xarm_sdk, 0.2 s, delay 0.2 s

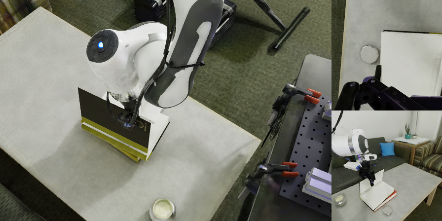R 534 46 208, -9 -21 -97, 0 98 -21, 89. Camera 272 433 1001, 22 -45 -86, -90 -44 0
arm.set_servo_cartesian([533.7, 45.6, 207.7, -167.8, -5.0, 178.8])
arm.set_gripper_position(847)

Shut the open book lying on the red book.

arm.set_servo_cartesian([522.8, -4.4, 174.2, -175.9, -3.9, 179.8])
arm.set_gripper_position(844)
